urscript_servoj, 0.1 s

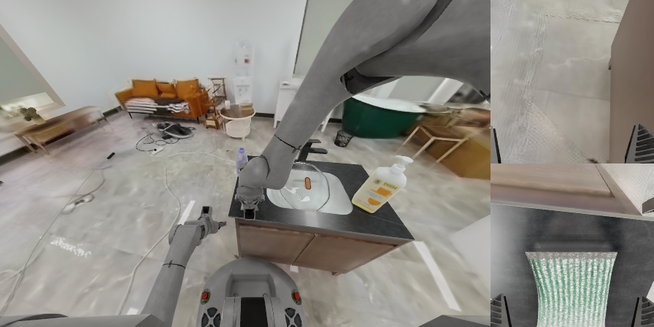R joints 67 8 -143 -122 10 -36 33, 449 8 55, 44 -2 -90, 3 100 -1, 114. L joints 66 0 1 -103 -1 56 -1, 447 212 -182, 51 -3 -86, -1 -100 3, 119. Base. Camera 52 26 640, 75 0 -66, 0 -100 0
servoj([1.1748, 0.1359, -2.4895, -2.1257, 0.1763, -0.6267, 0.5722]) # right
rq_move(14) # right
servoj([1.1604, -0.0072, 0.0106, -1.7935, -0.0119, 0.9694, -0.0101]) # left
rq_move(2) # left
set_base([0.000, 0.000, 0.0000])

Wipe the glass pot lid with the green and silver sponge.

servoj([1.1971, 0.0235, -2.4852, -1.9343, 0.1713, -0.2249, 0.6231]) # right
rq_move(6) # right
set_base([0.000, 0.000, 0.0006])
